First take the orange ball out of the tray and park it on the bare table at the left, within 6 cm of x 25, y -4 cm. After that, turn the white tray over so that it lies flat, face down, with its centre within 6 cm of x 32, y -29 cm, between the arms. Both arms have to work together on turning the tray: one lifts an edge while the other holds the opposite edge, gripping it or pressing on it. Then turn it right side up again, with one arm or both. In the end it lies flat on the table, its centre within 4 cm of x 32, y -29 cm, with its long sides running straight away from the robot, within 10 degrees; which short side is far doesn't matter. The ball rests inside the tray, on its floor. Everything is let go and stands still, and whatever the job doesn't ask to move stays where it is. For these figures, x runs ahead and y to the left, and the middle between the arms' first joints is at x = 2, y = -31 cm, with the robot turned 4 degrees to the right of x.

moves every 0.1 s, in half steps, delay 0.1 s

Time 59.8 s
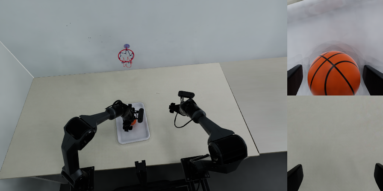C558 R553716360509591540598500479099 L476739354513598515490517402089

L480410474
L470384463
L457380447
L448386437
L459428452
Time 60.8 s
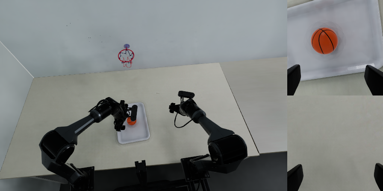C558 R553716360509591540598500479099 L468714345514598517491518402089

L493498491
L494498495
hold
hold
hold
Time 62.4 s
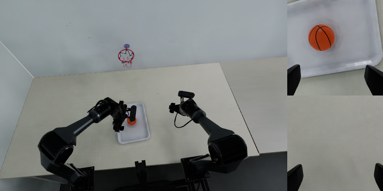C558 R553716360509591540598500479099 L467714344513598515490517402089

done
